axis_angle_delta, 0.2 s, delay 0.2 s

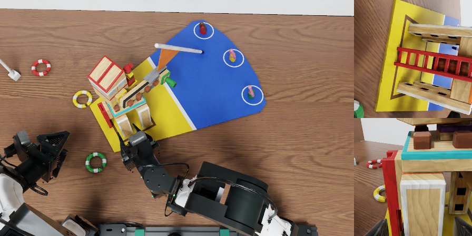R 271 152 108, 84 54 -3, 54 -84 1, 45. L 235 319 110, 75 -46 -48, 38 -29 88, 77. Camera 15 40 893, 36 -3 -93, 0 -100 3

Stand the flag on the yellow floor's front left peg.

right position: 0.3 -0.1 0.6; rotation: 0.57 -0.32 -0.76 1.5; gripper: 4.5
left gripper: 7.8
